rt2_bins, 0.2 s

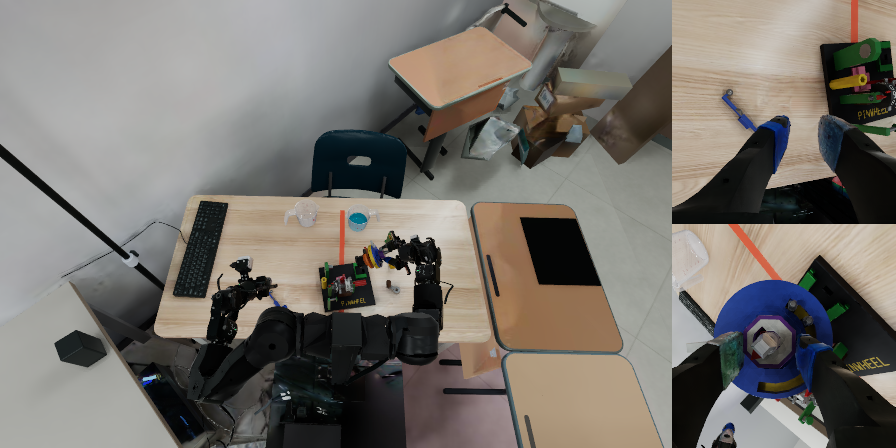R 364 -143 139, 30 60 -74, -65 -44 -62, 32. L 219 242 209, 56 -34 -75, -1 -91 41, 19. Camera -172 31 1268, 50 0 -87, 3 -100 2

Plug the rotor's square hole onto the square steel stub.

0 126 139 130 142 134 127 255 128 128 128 128 128 128 202
